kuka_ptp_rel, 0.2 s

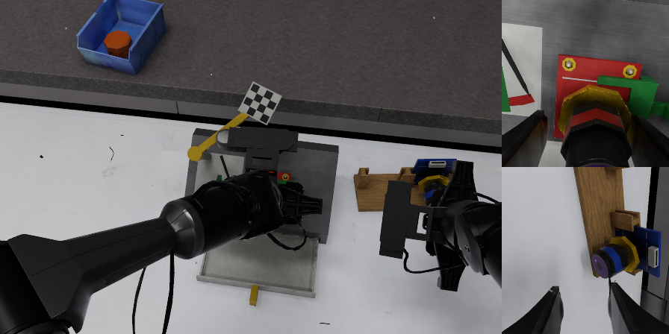R joints 12 100 -63 -16 24 -64, 429 -233 112, 58 1 -82, 82 2 58, 31. L joints -44 124 -94 34 44 -72, 434 8 92, 57 2 -82, 7 -100 2, 56. Camera 18 -46 758, 57 10 -81, 18 -98 0

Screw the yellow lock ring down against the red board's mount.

R: GRIP(29.7)
L: PTP_REL {A1 -0.28, A2 -0.60, A3 -0.37, A4 -0.08, A5 0.83, A6 5.57}
L: GRIP(56.4)
